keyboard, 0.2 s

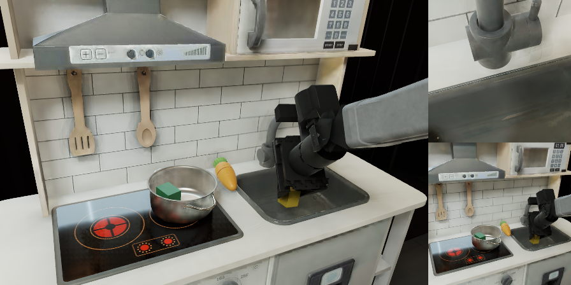R 168 366 585, -12 68 72, 99 1 15, 36. Camera 421, 2 41 91, 100 -5 0

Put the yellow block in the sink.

> r2 x29
